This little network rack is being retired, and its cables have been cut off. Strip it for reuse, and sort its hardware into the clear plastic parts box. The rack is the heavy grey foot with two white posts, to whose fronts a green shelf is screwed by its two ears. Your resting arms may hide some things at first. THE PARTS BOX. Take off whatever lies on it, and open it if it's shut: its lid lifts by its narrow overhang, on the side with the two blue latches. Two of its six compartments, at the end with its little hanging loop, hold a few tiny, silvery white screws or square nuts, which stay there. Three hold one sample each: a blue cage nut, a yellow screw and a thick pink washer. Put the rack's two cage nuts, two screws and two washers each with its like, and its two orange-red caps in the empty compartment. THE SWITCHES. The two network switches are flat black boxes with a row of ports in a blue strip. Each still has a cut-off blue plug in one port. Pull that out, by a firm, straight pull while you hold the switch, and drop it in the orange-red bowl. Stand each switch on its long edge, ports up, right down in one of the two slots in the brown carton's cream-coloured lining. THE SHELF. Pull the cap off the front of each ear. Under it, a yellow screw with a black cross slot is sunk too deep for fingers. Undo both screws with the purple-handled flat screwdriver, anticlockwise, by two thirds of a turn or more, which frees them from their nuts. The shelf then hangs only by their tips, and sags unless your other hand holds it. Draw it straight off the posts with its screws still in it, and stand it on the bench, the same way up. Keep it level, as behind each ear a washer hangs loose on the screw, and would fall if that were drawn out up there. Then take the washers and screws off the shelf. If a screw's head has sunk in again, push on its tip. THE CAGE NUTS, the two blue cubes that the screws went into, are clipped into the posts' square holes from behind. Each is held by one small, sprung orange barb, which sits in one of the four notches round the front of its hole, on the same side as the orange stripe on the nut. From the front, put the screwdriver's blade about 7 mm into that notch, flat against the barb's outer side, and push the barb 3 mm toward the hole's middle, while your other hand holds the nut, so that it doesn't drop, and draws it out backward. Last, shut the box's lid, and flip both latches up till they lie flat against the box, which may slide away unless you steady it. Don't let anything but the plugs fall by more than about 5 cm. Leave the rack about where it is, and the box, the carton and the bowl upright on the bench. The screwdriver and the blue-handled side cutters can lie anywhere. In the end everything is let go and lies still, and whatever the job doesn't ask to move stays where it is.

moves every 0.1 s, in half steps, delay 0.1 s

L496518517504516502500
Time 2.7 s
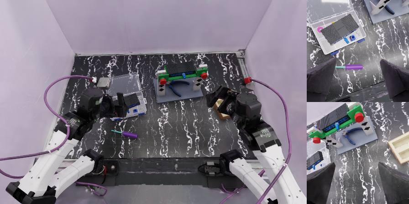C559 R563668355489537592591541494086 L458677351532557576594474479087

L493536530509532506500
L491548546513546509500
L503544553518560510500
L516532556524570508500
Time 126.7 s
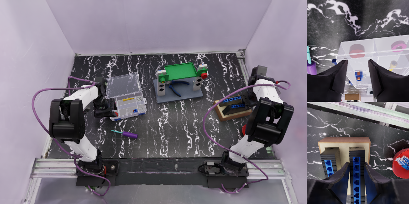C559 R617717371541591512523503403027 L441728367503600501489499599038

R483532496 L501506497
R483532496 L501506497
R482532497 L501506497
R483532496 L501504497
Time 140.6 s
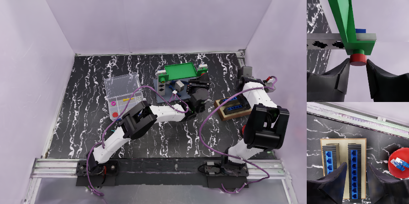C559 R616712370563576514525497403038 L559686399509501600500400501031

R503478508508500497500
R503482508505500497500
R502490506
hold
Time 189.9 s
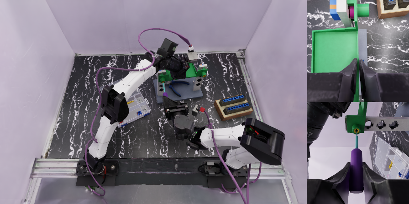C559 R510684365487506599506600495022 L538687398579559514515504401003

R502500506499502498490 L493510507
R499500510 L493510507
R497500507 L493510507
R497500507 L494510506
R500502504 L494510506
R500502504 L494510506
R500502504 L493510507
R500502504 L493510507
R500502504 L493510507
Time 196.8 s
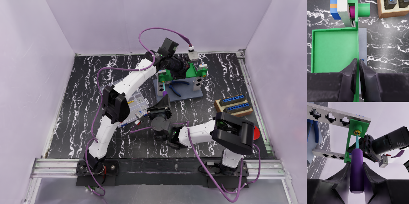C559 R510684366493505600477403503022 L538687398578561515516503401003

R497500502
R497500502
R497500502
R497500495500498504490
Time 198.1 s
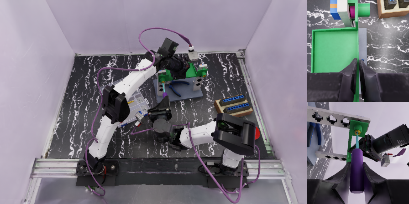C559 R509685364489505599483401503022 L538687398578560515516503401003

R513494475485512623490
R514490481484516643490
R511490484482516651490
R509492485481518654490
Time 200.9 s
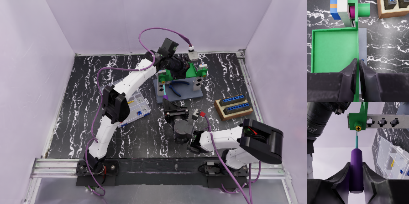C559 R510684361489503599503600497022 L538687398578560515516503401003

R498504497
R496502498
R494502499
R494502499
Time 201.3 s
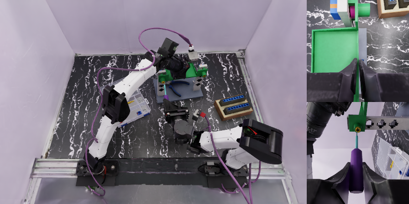C559 R510684361490503599504600497022 L538687398578560515516503401003

R496502498
R496498498
R497498499
hold
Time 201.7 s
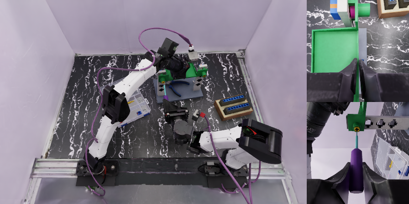C559 R510685360490503599505600497022 L538687398578560515516503401003

hold
R499498506
R498498511500502500490
R496498517
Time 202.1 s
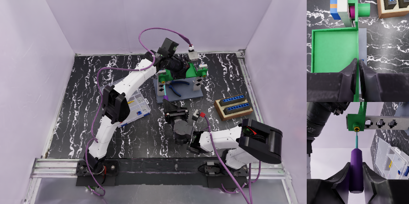C559 R510685360490503599505600497022 L538687398578560515516503401003

R494498520500504500490
R492492521
R493486526502506503490
R496482524500506504490
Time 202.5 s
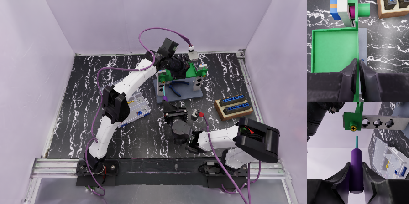C559 R509687361490505599508600496022 L538687398578560515516503401003

R497482518502506506490
R500482514502504506490
R501486513
R501488513
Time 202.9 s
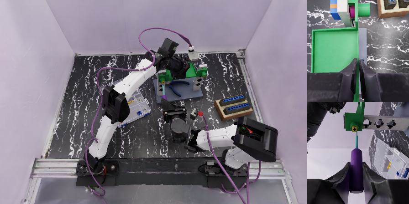C559 R508686362491504600507600496022 L538687398578560515516503401003

R501488513
R500488512
R499492506
hold
hold
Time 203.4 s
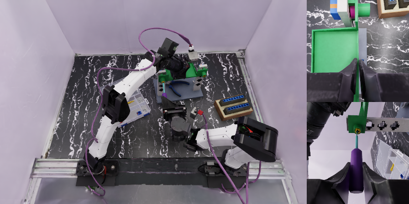C559 R508684364492503600505600497022 L538687398578560515516503401003

hold
hold
hold
hold
hold
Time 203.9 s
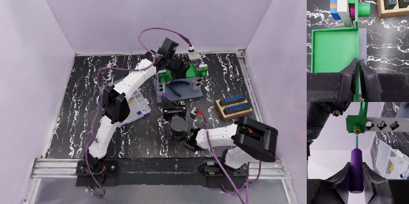C559 R508685364493504600506600497022 L538687398578560515516503401003

hold
R499500503
R499500506500502500490
R497500507
R498502504
hold
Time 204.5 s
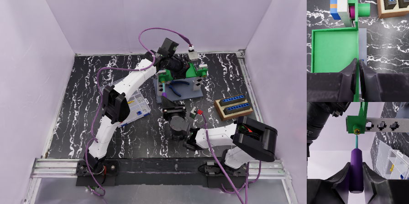C559 R508685364493504600506600496022 L538687398578560515516503401003

R500502500499500498490
R500504500
R501504502
R501504502
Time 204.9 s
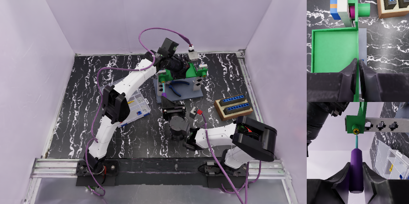C559 R508685365493504600506600496022 L538687398578560515516503401003

R501504502
R500504500
R500506500
R501504502
R499504503
R500502504
R499502506
R499502506
R499504503
R500504500
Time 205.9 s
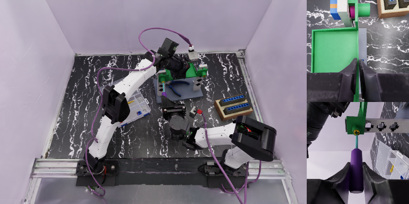C559 R508685365494504600506600496022 L538687398578560515516503401003

R499504498
R499504498
R499504498
R499504498
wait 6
R499504503501500497490
R499504506
R499502506501500468490
R500502504502500440490
R499502503504498412490
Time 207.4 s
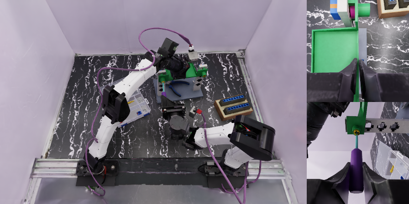C559 R508685366494504600509600497022 L538687398578560515516503401003

R501502502503498396490
R501502502502498387490
R501502502504498384490
R503502501503498382490
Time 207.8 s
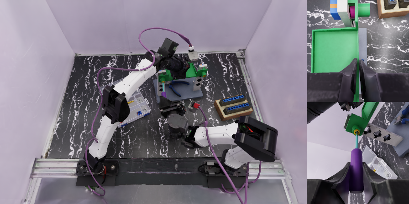C559 R508685366495504600548588499022 L538687398578560515516503401003

R503502501503496382490
R503500501503496382490
R503500501504496384490
R501500502504496384490
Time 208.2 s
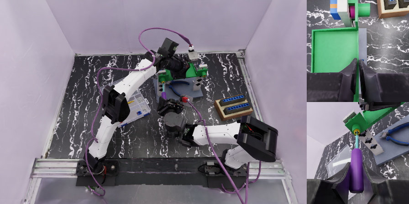C559 R508686366495505600585553501022 L538687398578560515516503401003

R501500502506498385490
R501498502504496384490
R501498502504496384490
R501496502503496385490
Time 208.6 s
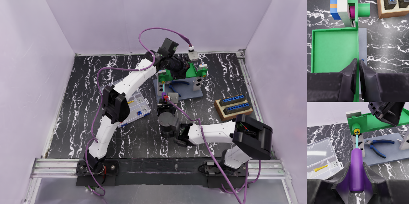C559 R508686365497505600600505503022 L538687398578560515516503401003

R501496502504496386490
R501496502504496386490
R501496502504494386490
R499494503504494386490
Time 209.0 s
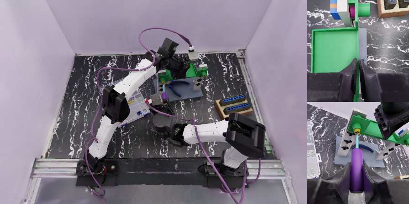C559 R508686365498504600589455504022 L538687398578560515516503401003

R498494501504494386490
R498494501505494388490
R498494501505494388490
R496496500505494388490
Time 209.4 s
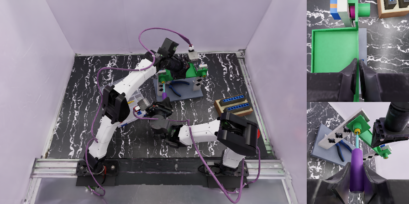C559 R509686365498504600556417504022 L538687398578560515516503401003

R496496500505494388490
R496496500503496418490
R496496500502496447490
R496498500501496471490
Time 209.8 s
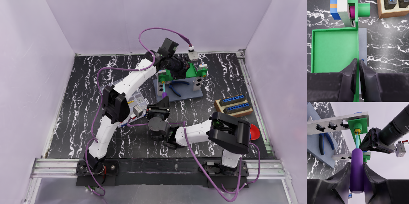C559 R509686365499503600514401503022 L538688398578560515516503401003

R496498500500496486490
R496498500500496493490
R496498500
R496500500
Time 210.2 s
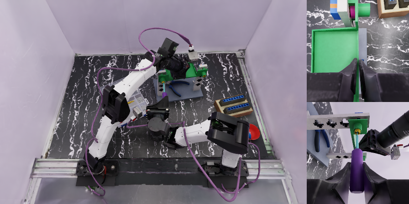C559 R509686365499503600505400503022 L538687398578560515516503401003

R496500500
hold
R496500500
R496500500
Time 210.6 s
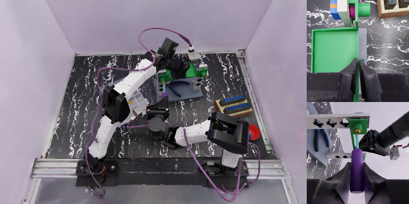C559 R509686365499503600503400503022 L538687398578560515516503401003

R496500500
R496500500
R496500490500498504490
R498500482501498509490
R500500474499498513490
R506500468498500515490
R507500455497500528490
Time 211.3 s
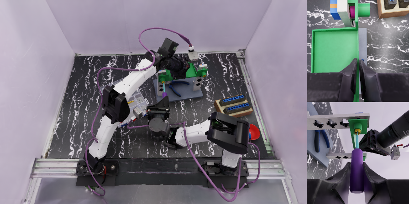C559 R509686365498503600506400503022 L538687398578560515516503401003

R511500446495500541490
R527498452494504551490
R546490464494508561490
R560486479493512564490
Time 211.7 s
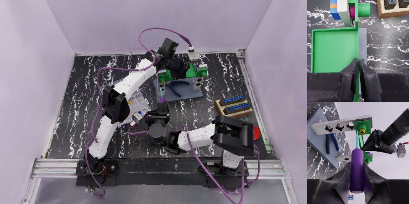C559 R507688359491505599520402507022 L538687398578560515516503401003

R562486487491512565490
R562490494493512564490
R563494498493512564490
R565498502492512562490
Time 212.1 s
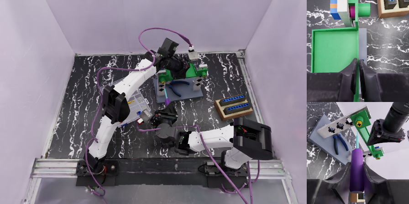C559 R513686357487507599546412512022 L538687398578560515516503401003

R565496506492514562490
R566492508493514564490
R564492507493512564490
R564494507493512564490
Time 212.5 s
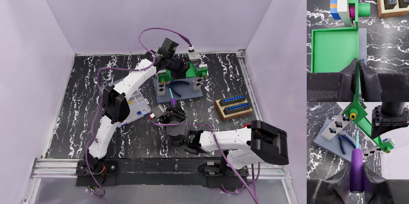C559 R520686357485508599568428516022 L538687398578560515516503401003

R561494506492512562490
R558494506492510562490
R558496506492510562490
R559498508491510560490
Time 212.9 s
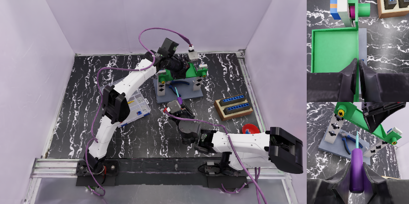C559 R527686358483508598585451519022 L538687398578560515516503401003

R559498508491510560490
R555498508491510560490
R554500506490510559490
R549502507490510559490
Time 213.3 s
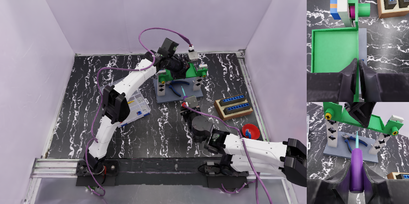C559 R535685360481507598595477520022 L538687398578560515516503401003

R548504508489512557490
R548504508487512558490
R548504508487510558490
R548504508487510558490
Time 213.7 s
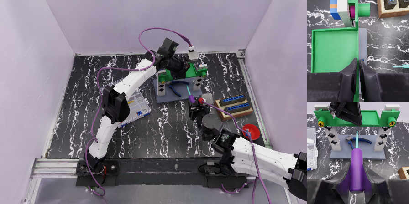C559 R541685361481507598598504519022 L538687398578560515516503401003

R546504509488510560490
R543504508485508559490
R543502508486508561490
R542502507486508561490
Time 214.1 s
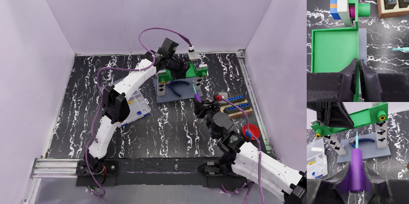C559 R548684362482507598594531515022 L538687398578560515516503401003

R539502506488506560490
R536500505488506560490
R538498507489506561490
R535494506490504563490
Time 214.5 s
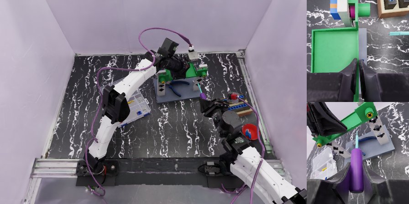C559 R554686364482508598583555510022 L538687398578560515516503401003

R535492506490504563490
R522488505495502548490
R518484505497502544490
R516484506500502540490
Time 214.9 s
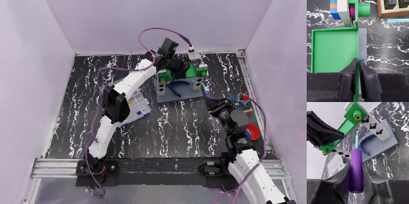C559 R559687365482510598567574505022 L538687398578560515516503401003

R523482509500506540490
R525478513502510529490
R515474516504508528490
R513472520507508529490
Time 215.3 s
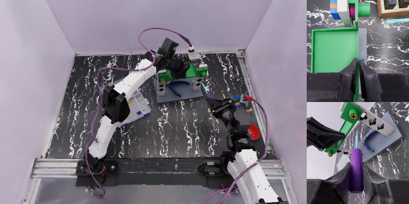C559 R561688365479512597554584502022 L538687398578560515516503401003

R518472524507512529490
R519472523507514529490
R517466523509514525490
R517464520512514519490
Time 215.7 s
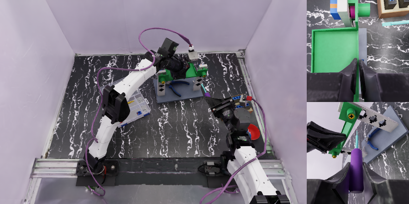C559 R560689367476513596544590499022 L538687398578560515516503401003

R520466516512514511490
R520470513511514507490
R521470510510514505490
R521472510510514505490
